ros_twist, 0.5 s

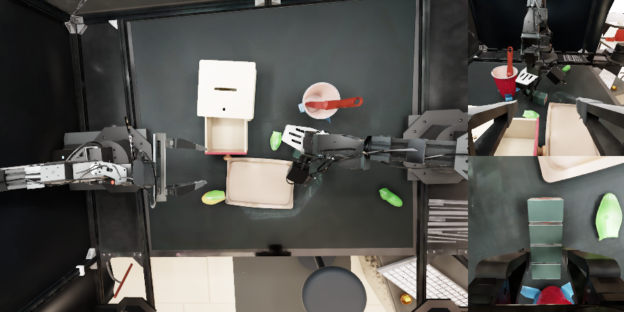R 42 -99 22, 0 0 -100, 39 92 0, 36. L 1 166 238, -4 -97 -26, -100 3 6, 67. Camera 97 20 901, -11 10 -99, -5 -99 -10

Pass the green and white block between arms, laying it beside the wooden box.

right_twist: {linear: {x: -0.004, y: 0.007, z: 0.052}, angular: {x: 0.12, y: 0.02, z: -0.06}}
right_gripper: {position: 0.000}
left_twist: {linear: {x: 0.003, y: -0.006, z: 0.003}, angular: {x: -0.01, y: 0.00, z: -0.02}}
left_gripper: {position: 0.066}
